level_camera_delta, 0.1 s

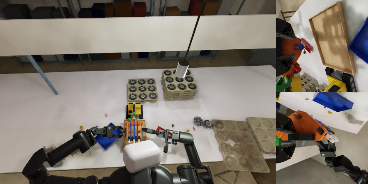R 40 1002 451, -97 -7 21, 0 -95 -31, 23. L -126 1038 446, 72 64 27, -1 -37 93, 36. Camera 1258, 0 77 64, 100 0 0

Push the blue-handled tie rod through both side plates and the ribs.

R504502501500501499499 L500500500500500500500
